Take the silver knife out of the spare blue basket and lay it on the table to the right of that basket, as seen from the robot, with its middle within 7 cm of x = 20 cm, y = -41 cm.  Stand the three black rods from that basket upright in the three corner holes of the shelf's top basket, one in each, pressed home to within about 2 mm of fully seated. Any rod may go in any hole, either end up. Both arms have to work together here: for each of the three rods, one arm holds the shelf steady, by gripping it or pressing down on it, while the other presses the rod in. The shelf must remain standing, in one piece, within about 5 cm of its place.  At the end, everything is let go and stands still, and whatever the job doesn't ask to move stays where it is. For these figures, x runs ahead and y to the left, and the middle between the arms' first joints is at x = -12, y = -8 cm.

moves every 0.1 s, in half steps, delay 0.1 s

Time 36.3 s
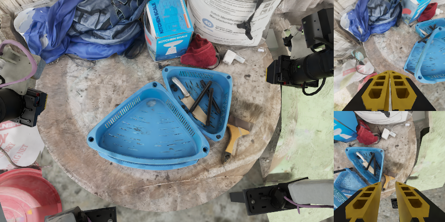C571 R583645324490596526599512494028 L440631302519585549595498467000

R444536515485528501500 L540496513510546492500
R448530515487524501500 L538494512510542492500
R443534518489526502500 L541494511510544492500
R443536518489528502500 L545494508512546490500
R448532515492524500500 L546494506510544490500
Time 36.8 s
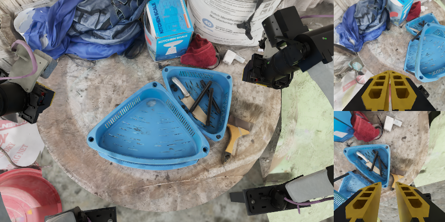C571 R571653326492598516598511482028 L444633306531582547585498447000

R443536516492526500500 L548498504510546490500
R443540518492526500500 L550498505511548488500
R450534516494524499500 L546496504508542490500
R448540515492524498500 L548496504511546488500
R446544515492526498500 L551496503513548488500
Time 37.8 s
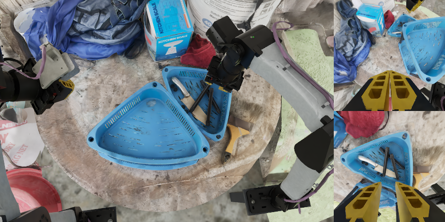C571 R549672331495600506590507458028 L455636312555575536550505414000

R471542504495520497500 L544494497513538486500
R481532502495518497500 L540490494511532486500
R489528502495516497500 L538488496509528486500
R492532500495514495500 L535490497507526487500
R494528499495510495500 L530492494505520487500
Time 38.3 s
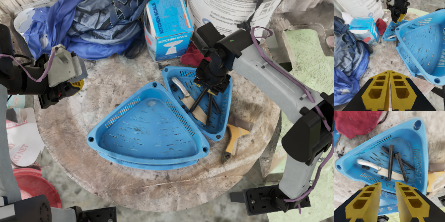C571 R544680332496600503586505449028 L459638314563571530532512406000

R497526497495508495500 L526492493501516488500
R499524494493506494500 L524490491501512488500
R502528492493506494500 L524492493497510487500
R502530490493504494500 L524492493497508487500
R504532489493504492500 L524492495496508489500
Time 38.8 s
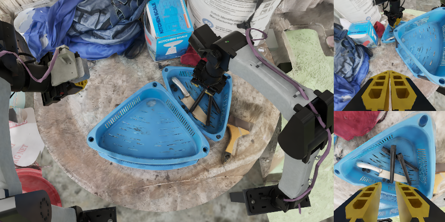C571 R543683333496600503584505446028 L461639315566570528526514405000

R504528489493504492500 L522492494496508489500
R504524489493502492500 L520490494496508489500
R504518489493502494500 L518490492496506489500
R504516489493502494500 L519488488496506489500
R507516487493502492500 L519488488496504489500
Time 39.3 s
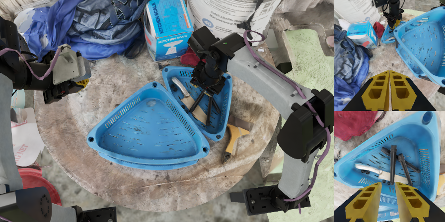C571 R543685333496600503583505445028 L461639316566570527525514404000

R507516487493502492500 L519488488496504489500
R507514487493502494500 L517490489496504491500
R506508489495500495500 L510492492497502493500
R506502491497500495500 L505496495
R505500495
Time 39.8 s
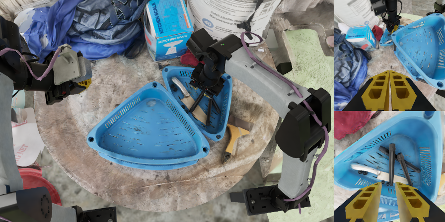C571 R543687332498600501583503444028 L464638315570567525524512404000

R505500497
hold
hold
hold
hold
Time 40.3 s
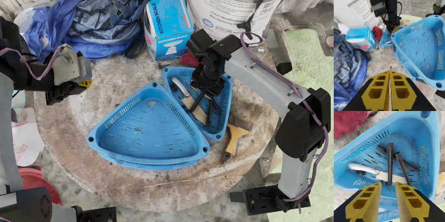C571 R543687331499600500583501444028 L464637315570567525523512403000

hold
R502522498496502501500
R505540495495502503500
R507552495493502505500
R500542502496502507500
R491532512500502510500
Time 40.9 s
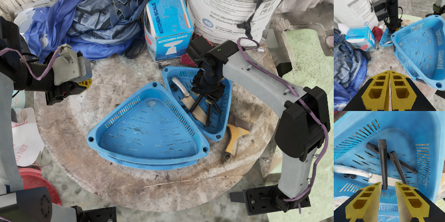C571 R546693328502600496583496444028 L464637315570567525523512403000

R488524516504502511500
R489524514504500509500
R490522510502500509500
R489518512502500509500
R489516512502500509500
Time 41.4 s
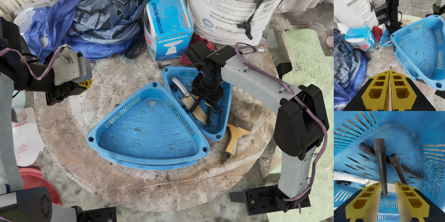C571 R546698329501600496583497444028 L464638315570567525523511403000

R489518512503500507500
R490520510501500506500
R492516510501500506500
R492508510501500506500
R494504509
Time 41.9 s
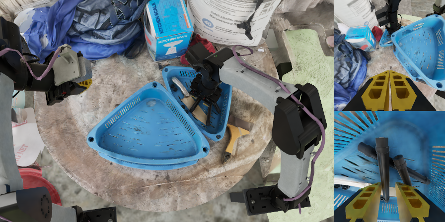C571 R545701329500600496583498444028 L464638315570567525523511403000

R494504507
R494504507
R494504507
R494504507
R497502505
R499500504
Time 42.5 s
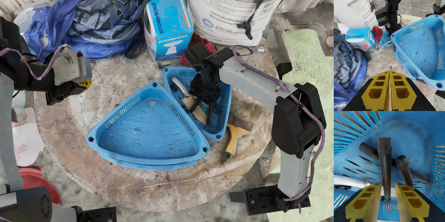C571 R544701330498600496582500443028 L464638315570567525523511403000

R499500504
hold
hold
hold
R500500502502500500473
R500500502502500500473
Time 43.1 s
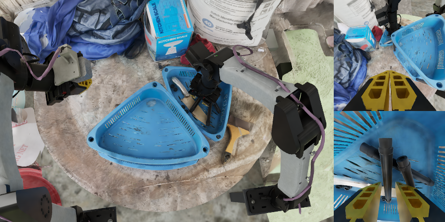C571 R544702330497600496582500443020 L464638315570567525523511403000

R500498500500500500490
R500498500500500500490
R500474500502498498490
R500450500506496499490
R500414502514490501490
R497382503524484501490
R492348507536476504490
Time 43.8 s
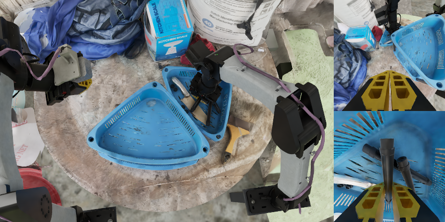C571 R545699331498600497583500445012 L464638315570567525523511403000

R484326509546470504490
R477322503550466505490
R478326497550468505490
R475334491550468505490
R472336490550470505490
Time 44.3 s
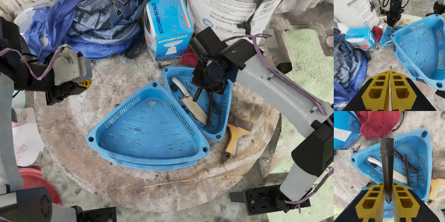C571 R540673332492597522592515463012 L464638315570567525523511403000

R463340484552470507490
R453342480553472509490
R443352469553472509490
R431356467555472512490
R426376466552474513490
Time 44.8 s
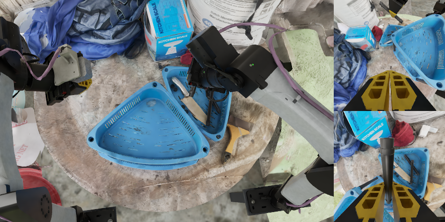C571 R530650327483588544596524488012 L464638315570567525523511403000

R427390468548478516490
R433400471546480516490
R431406471543482517490
R427410468543482519490
R426412464542482521490
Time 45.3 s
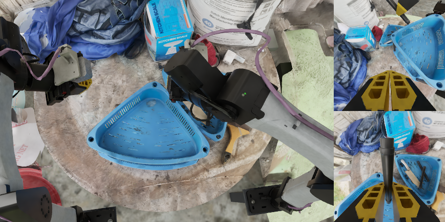C571 R515640319472577557596526512012 L464638315570567525523511403000

R448422477535490520490
R448430475533490517490
R443432471533488517490
R431436461537486516490
R444446467530488515490
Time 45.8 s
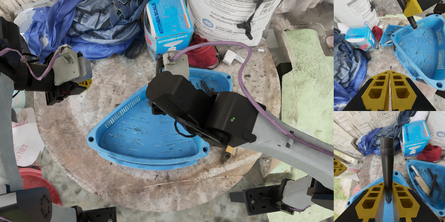C571 R502634312462566565592527528012 L464638315570567525523511403000

R441454469530488515490
R436460472532488515490
R424466463534486513490
R435470468528488512490
R434468465528488512490
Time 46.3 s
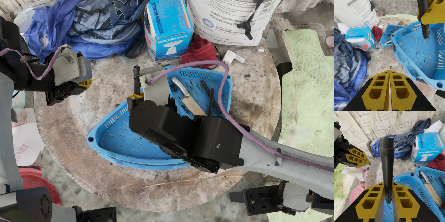C571 R490631303452554569587524543012 L464638315570567525523511403000

R434466465530490515490
R423466459534488515490
R440470465526490514490
R441472463528488512490
R441468463532488513490
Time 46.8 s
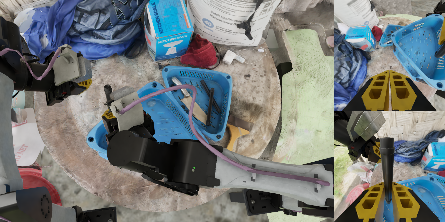C571 R478632295444544571582517555012 L464638315570567525523511403000

R437468460534488515490
R436474456534488515490
R445474462530488515490
R455470470527492516490
R468464479523494515490
